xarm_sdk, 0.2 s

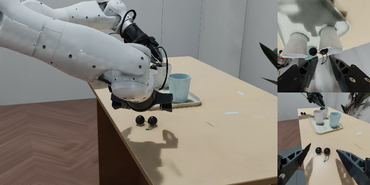R 486 -271 59, 35 73 -59, 91 -42 1, 80. L 631 77 113, 51 -61 -60, 80 59 8, 33. Camera 226 -1165 387, 25 92 -30, 97 -26 0
right.set_servo_cartesian([486.0, -271.0, 58.8, 179.4, -54.2, 65.5])
right.set_gripper_position(842)
left.set_servo_cartesian([630.6, 76.9, 113.0, 172.4, 52.7, 120.4])
left.set_gripper_position(353)

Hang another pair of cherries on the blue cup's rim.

right.set_servo_cartesian([490.1, -261.5, 37.2, 179.5, -54.1, 64.5])
right.set_gripper_position(850)
left.set_servo_cartesian([618.7, 93.4, 127.4, 172.0, 52.5, 120.4])
left.set_gripper_position(364)
